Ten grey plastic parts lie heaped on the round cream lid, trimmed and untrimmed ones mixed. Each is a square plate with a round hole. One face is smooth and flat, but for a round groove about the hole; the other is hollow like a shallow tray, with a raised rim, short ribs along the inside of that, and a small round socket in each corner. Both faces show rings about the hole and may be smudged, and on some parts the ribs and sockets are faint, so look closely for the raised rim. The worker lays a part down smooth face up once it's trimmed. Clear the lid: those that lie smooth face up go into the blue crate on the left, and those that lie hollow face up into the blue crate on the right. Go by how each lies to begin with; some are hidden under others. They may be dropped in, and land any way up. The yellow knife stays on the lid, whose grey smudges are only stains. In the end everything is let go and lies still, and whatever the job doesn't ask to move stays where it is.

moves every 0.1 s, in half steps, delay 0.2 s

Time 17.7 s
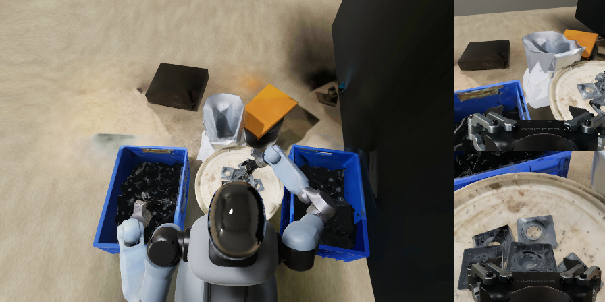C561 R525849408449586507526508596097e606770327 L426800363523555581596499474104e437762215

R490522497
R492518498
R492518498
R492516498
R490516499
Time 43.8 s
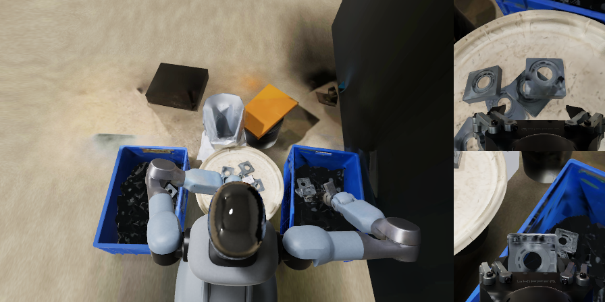C561 R627848375485588545592496539076e648714286 L537851390532588535540521411096e432748359

R528508494 L536498498e543480519
R522506495 L528500498e541470522
R516504497 L520498507502504502500
R512504497 L514500505
R510504497 L514500501
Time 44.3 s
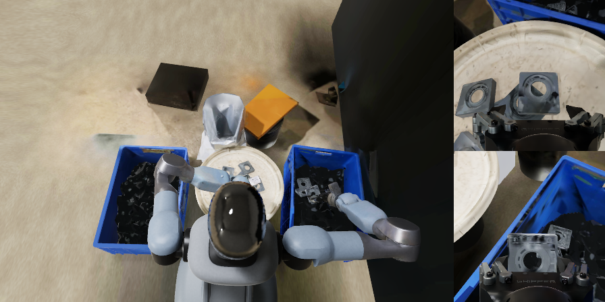C561 R632849375485588545592496539076e648714286 L544851390532588535539522411096e441744363

R510504495 L514500499e533468516
R510504495 L516500499e537462520
R510504495 L512496507
R508504498 L508498504
R504504498 L506500500
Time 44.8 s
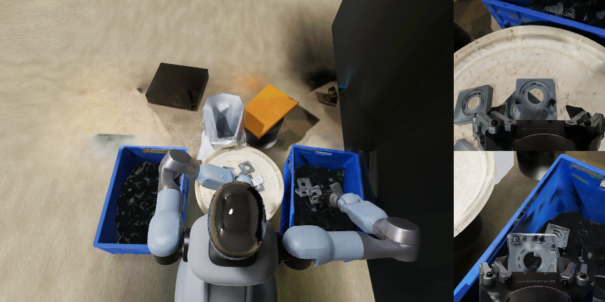C561 R634849375485588545592496539076e648714286 L547851390532588535538522410096e447739366

R502502498 Le510488505
R500502496 Le510488505
hold
hold
hold
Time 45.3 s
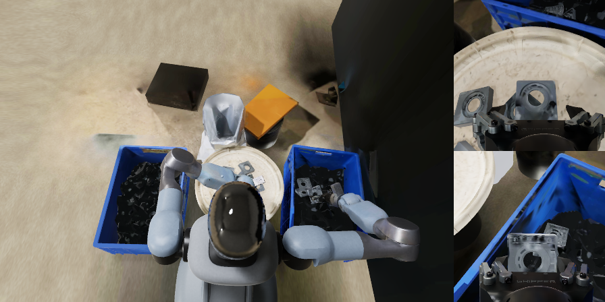C561 R635849375485588545592496539076e648714286 L548851390532588535538522410096e449738367

hold
hold
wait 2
R502500500502500500522 L504514506
R502500500502500500522 L507524510
R502502498500500500519 L506528506
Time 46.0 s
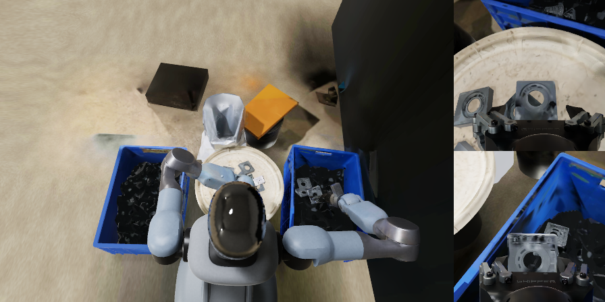C561 R635850375485588545592495539076e648714286 L549851391532588535538522410096e450738367

R502500500500500500507 L504524504
L504520502
L502518502
L504514502498502500500e510498501
L504514502e510496501
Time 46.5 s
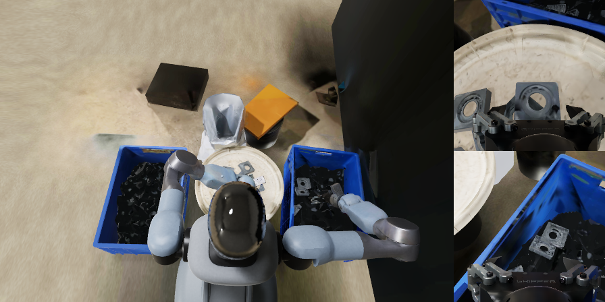C561 R635850375485588545592495539097e648714286 L550857393532588536538522410096e453740366

L502512504
L502512504
L502508500
L500504498
L500502496
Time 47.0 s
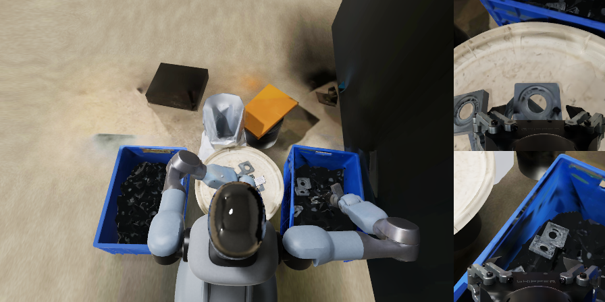C561 R635850375485588545592495539097e648714286 L551859394532588535538522410096e455740366

L500502496
L500502496
L500502496
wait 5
L500502500500500500460
L500502500500500500460
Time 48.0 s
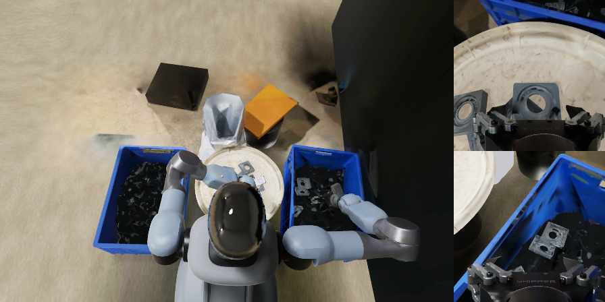C561 R635850375485588545592495539097e648714286 L551860393532588535537522410096e455741366

L498500502500500500460
L500500502500500500460
L498500502500500500460
L498500502500500500460
L498480502
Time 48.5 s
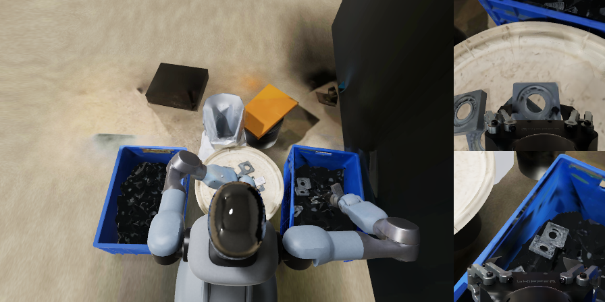C561 R635850375485588545592495539097e648714286 L551860393533588534537521410075e455740366

L498460502
L476432505500496498490
L452418503500492496490
L424418501500486494490
L413424493500484494490
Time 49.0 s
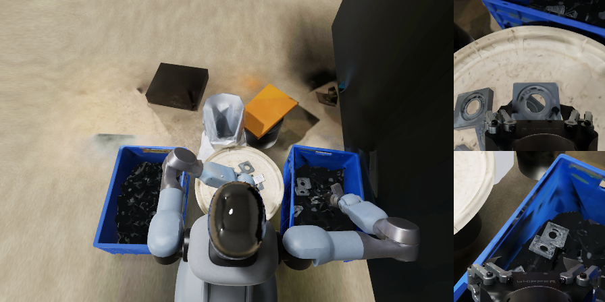C561 R635850375485588545592495539097e648714286 L547851393532588534539521410075e449736367

L409430493498484494490
L417432493498484492490e415438485
L454458499500490496490e455454493
L486484499
hold
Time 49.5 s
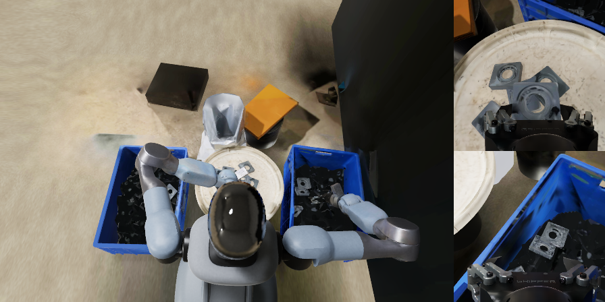C561 R635850375485588545592495539097e648714286 L526835392531587537553517417075e426725365

hold
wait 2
R470500502496504498500 L474502500500494498490
R440500506492506496500 L446508497500488496490
R417496511494506500500 L430514496498486496490
R415494515494506500500 L433514492496488496490e451488477
